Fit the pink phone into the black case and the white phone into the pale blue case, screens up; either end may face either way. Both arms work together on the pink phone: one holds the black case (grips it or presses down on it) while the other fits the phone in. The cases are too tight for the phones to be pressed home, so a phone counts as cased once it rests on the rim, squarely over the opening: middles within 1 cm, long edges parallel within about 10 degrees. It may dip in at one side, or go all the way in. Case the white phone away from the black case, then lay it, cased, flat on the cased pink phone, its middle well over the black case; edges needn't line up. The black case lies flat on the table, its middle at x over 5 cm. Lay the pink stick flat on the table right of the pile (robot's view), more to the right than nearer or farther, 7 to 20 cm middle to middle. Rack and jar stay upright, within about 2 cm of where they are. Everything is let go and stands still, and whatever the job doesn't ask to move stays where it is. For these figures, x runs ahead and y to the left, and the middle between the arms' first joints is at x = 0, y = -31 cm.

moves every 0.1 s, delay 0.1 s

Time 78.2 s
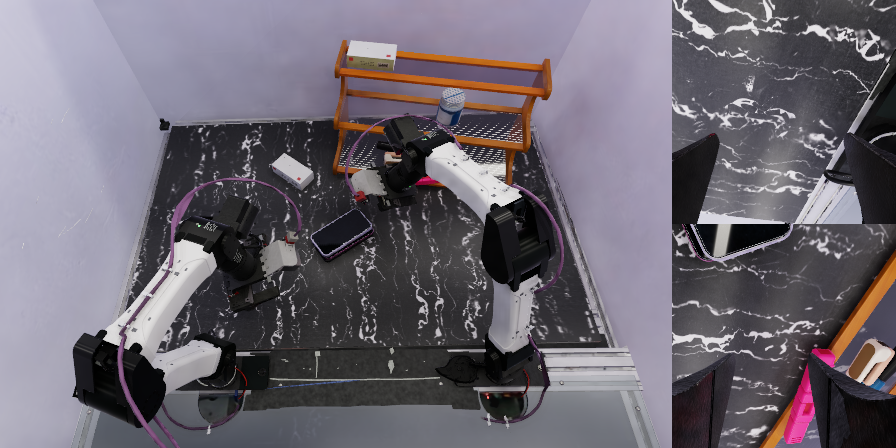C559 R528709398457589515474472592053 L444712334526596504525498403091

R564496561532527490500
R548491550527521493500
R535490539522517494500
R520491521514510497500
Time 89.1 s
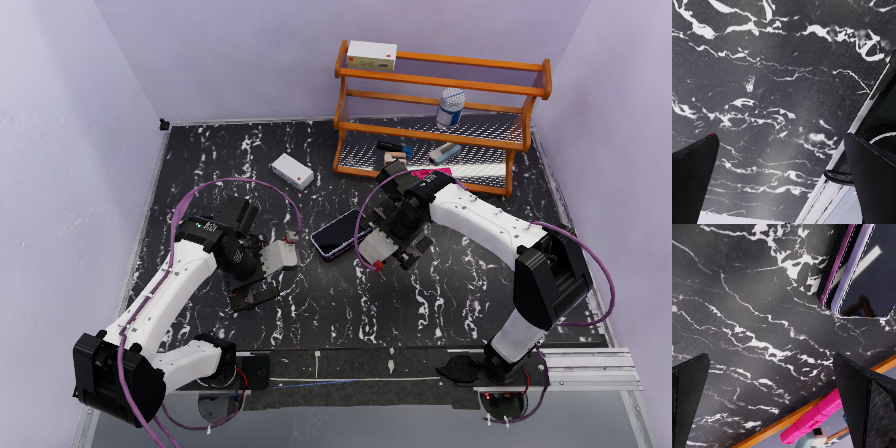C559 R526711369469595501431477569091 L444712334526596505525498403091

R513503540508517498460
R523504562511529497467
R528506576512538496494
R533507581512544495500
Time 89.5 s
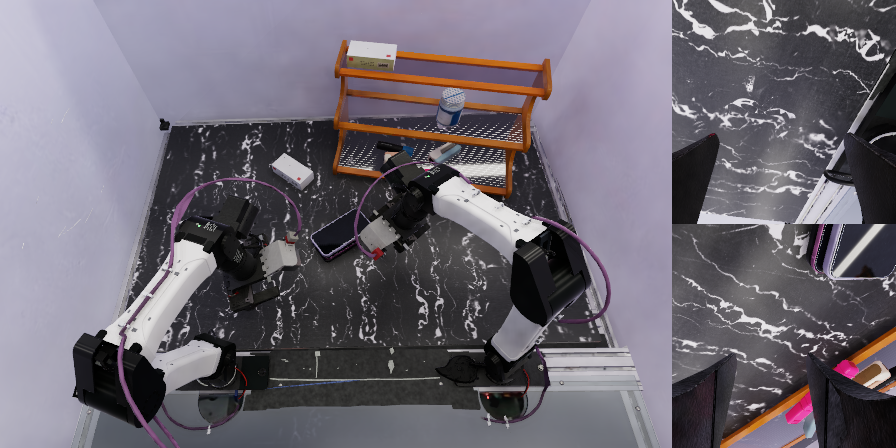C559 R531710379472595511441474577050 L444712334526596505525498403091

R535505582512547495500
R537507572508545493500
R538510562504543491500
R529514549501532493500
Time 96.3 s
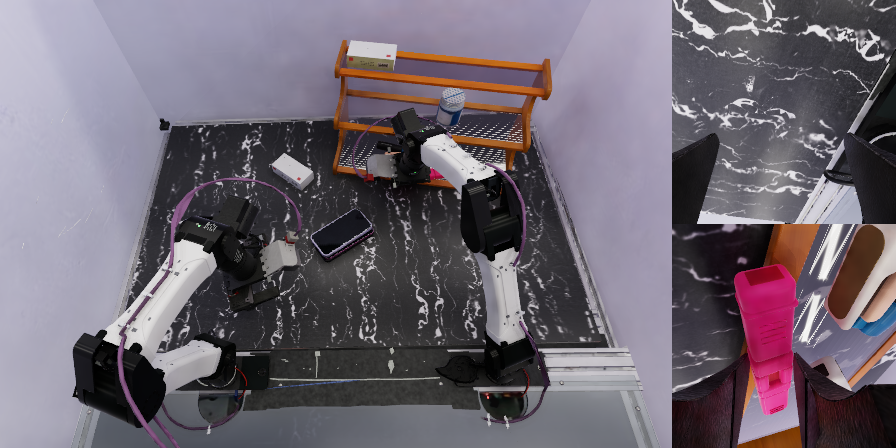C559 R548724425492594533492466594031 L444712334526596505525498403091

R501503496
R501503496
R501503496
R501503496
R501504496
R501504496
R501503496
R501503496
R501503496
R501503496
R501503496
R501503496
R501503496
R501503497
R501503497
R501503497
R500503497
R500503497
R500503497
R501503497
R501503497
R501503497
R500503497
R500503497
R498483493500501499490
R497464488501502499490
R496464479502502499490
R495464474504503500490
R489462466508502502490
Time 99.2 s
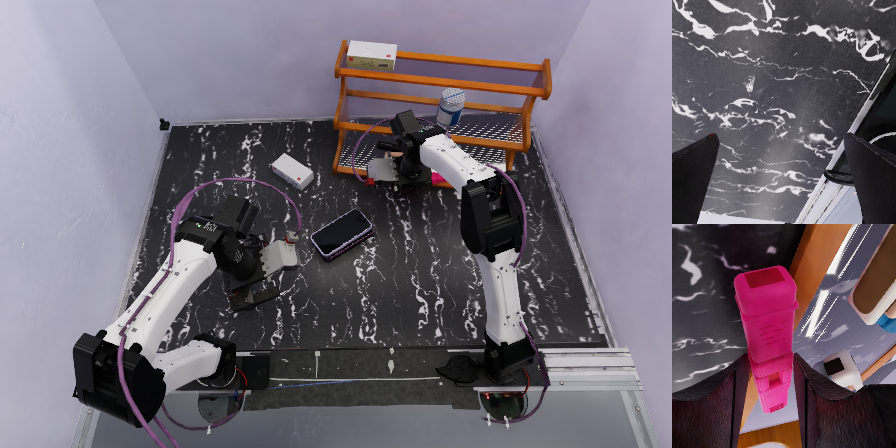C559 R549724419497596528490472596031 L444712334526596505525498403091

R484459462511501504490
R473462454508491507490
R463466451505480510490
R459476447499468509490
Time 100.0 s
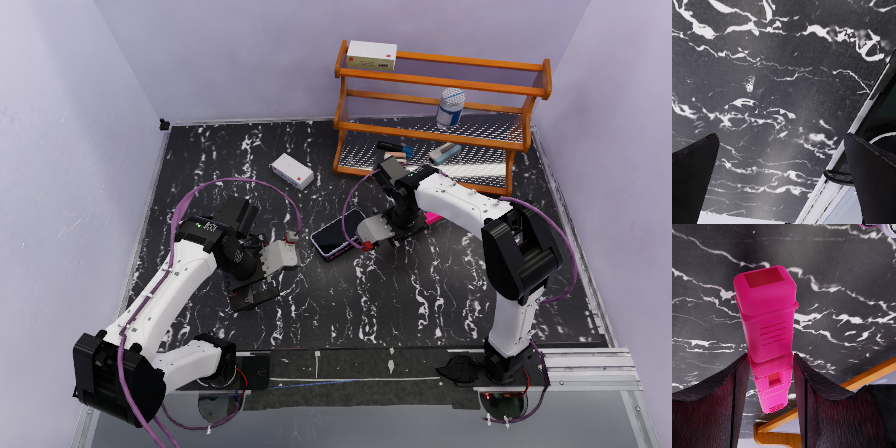C559 R537722379493599508450489586031 L444712334526596505525498403091

R465504489504474507490
R474511505507485508490
R481516516510493508490
R484516519509498508490
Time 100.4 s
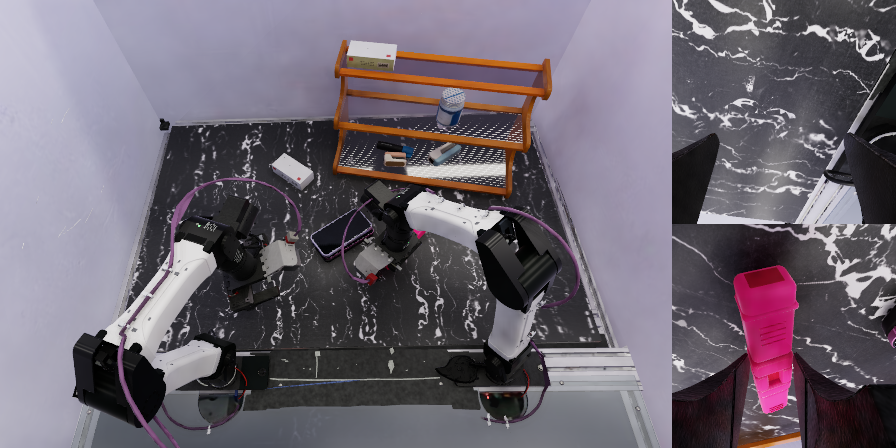C559 R532728370494600501430495571031 L444712334526596505525498403091

R486516519508501507490
R487510516506501507490
R489505512504501506490
R489504510502501506490
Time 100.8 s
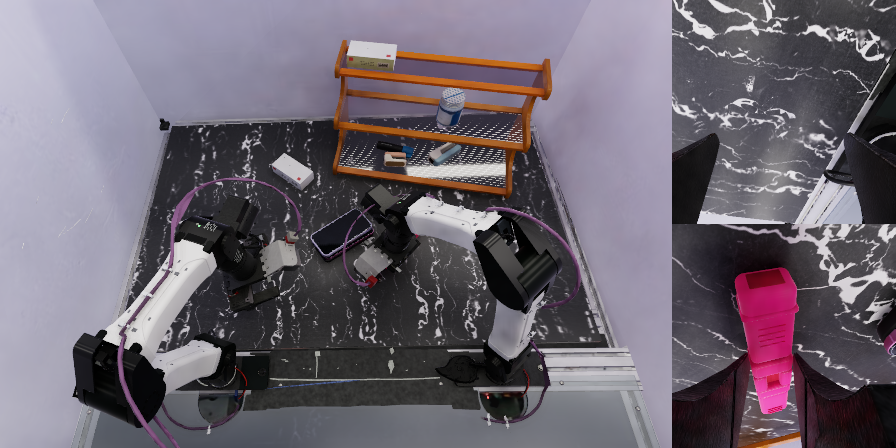C559 R531730372492600506429490570031 L444712334526596505525498403091

R490504509502501506490
R490504509502501506526
R490504509502501505526
R490503509502501505523
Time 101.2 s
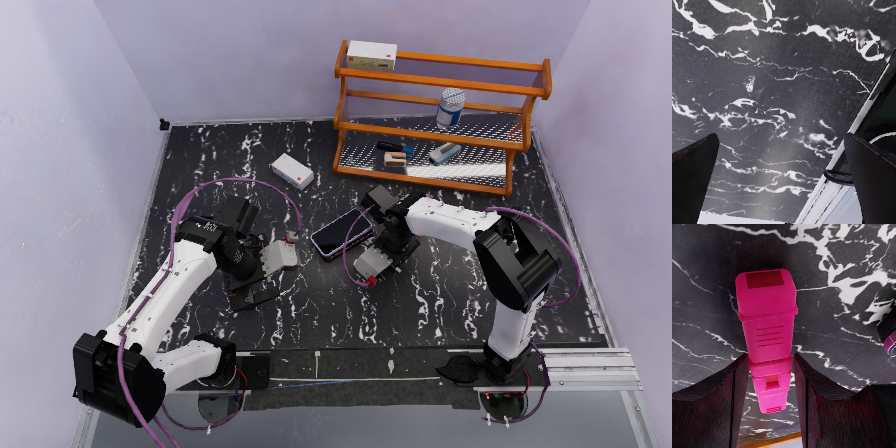C559 R531731372492600506429490570043 L444712334526596505525498403091

R489499510502501506500
R490499510502501505500
R490499510502501505500
R490499509502501505500
R490499510502501506500
R490499510502501506500
R490499510502501505500
R490499510502501505500
R492482508502501505500
R493465505501501505500
R496448503500501504500
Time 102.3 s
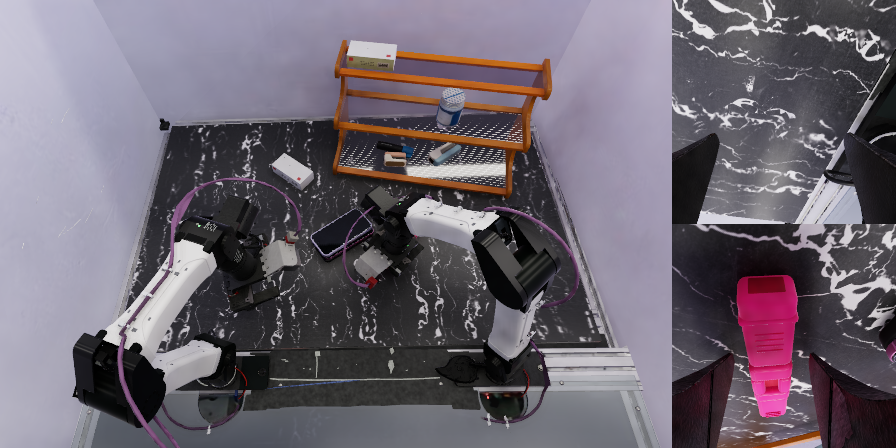C559 R531731372493600505429491570055 L444712334526596505525498403091

R495432504501501504500
R494434506503501506537
R495444504503501506537
R493462507504501507527
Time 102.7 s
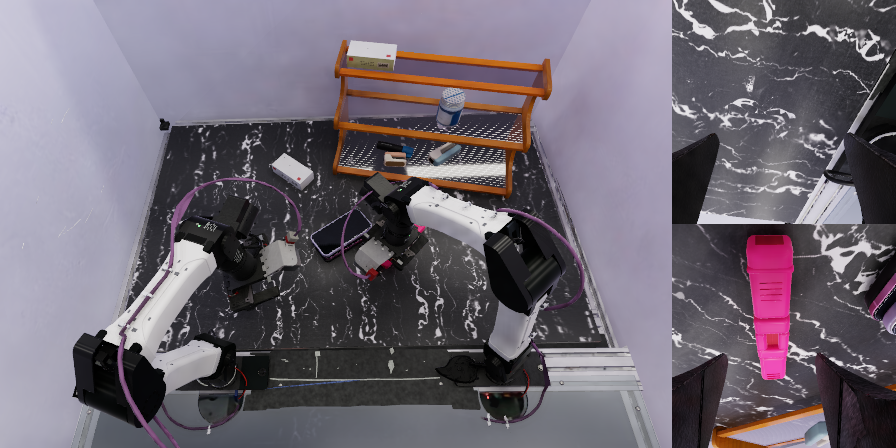C559 R531719371495600503429494570077 L444712334526596505525498403091

R488473513506501508500
R486477516507501509500
R485477516507501510500
R485477516507501510500
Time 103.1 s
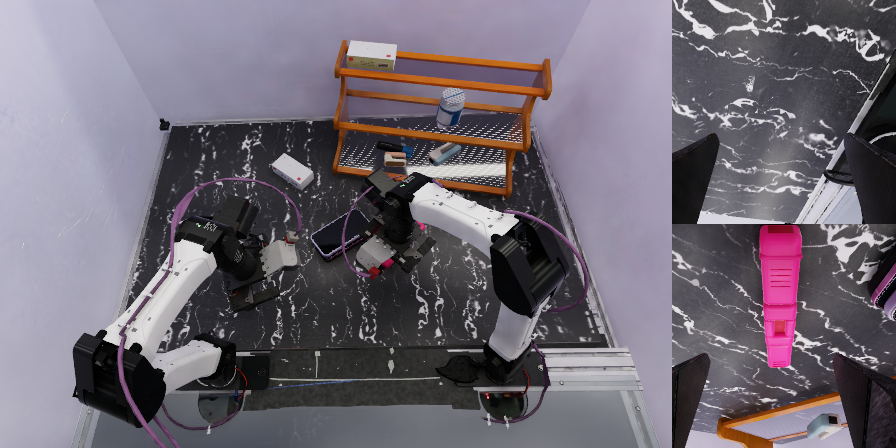C559 R532717370495600501429496570091 L444712334526596505525498403091

R485478516507501509500
R485478516508501509500
R486478516508501509500
R486478516507501509500
R486478515507501509500
R486478515507501509500
R486478516507501509500
R486478516507501509500
R486478516507501509500
R486478516507501509500
R486478515507501509500
R488481513507501508500
R492486508505501506500
R494490506504500505500
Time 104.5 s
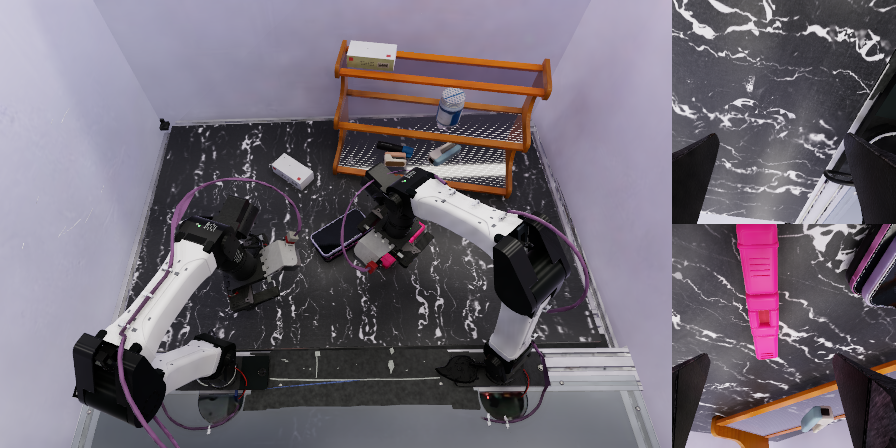C559 R530714372492600504429491570091 L444712334526596505525498403091

R494491506504500505500
R494491506504500504500
R494491506504500504500
R494491506504500504500
R494491506504500504500
R494491506504500504500
R494491506504500504500
R494491505504500504500
R495492504503500503500
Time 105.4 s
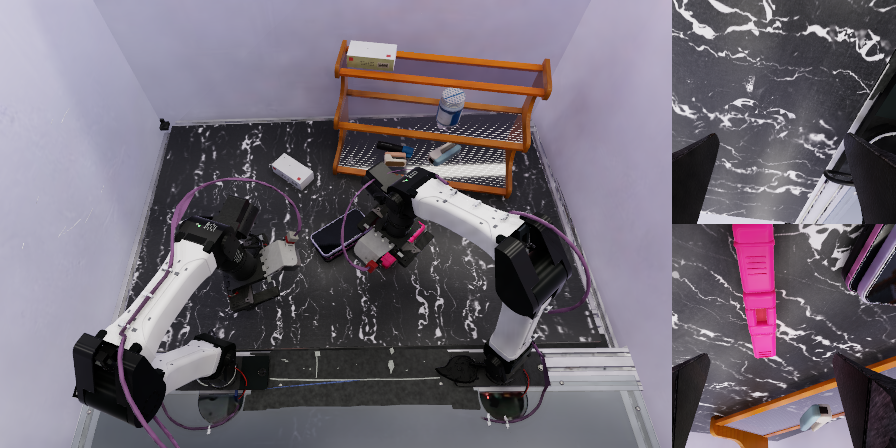C559 R530713373490599505429489570091 L444712334526596505525498403091

R496495503502500502500
R497498502
R498499502
R498499501
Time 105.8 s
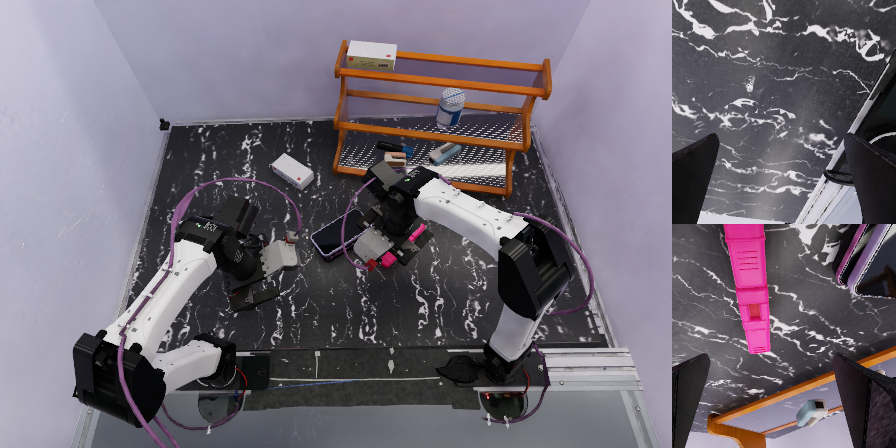C559 R529711374488599507430487570091 L444712334526596505525498403091

R498499501
R498499501
R498499501
R498499501
R498499501
R498500501
R498500501
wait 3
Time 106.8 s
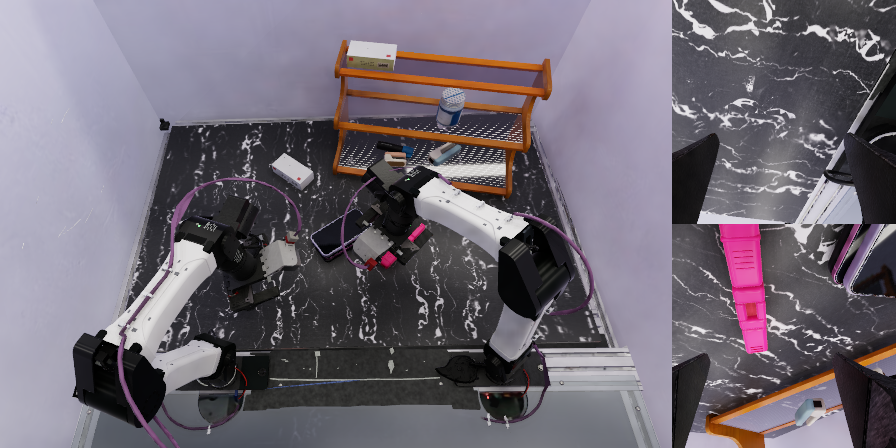C559 R529711374488599508430486570091 L444712334526596505525498403091

done
